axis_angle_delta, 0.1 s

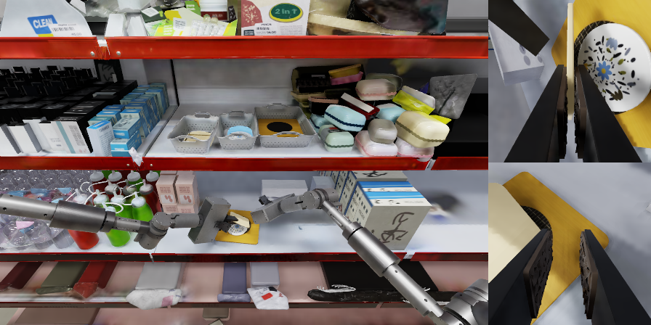R 721 -48 53, 52 47 -71, 61 -79 -7, 19. L 676 42 62, 54 -62 -57, -37 43 -82, 3. Base. Camera 77 1 715, 83 0 -55, 0 -100 0

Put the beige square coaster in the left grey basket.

right gripper: 2.0
left position: -0.8 0.3 0.6; rotation: -0.97 -0.14 -0.20 0.2; gripper: 0.0
base: 0.0 0.0 0.0
